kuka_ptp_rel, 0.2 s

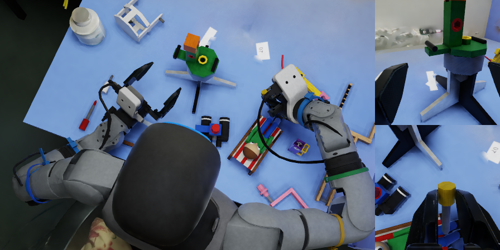R joints -45 -62 37 -9 55 45 34, 298 -101 113, 29 64 -72, 86 -51 -11, 17. L joints 18 50 -26 -18 -27 -31 11, 246 125 129, 92 -38 9, -38 -92 1, 81. Camera -14 -32 1008, 20 8 -98, 36 -93 0

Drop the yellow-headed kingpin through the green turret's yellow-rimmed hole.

R: PTP_REL {A1 4.91, A2 4.97, A3 -2.49, A4 -1.00, A5 -0.53, A6 -11.08, A7 -0.61}
R: GRIP(0.0)
L: PTP_REL {A1 0.07, A2 0.03, A3 0.00, A4 -0.21, A5 0.07, A6 0.10, A7 0.11}
L: GRIP(81.5)
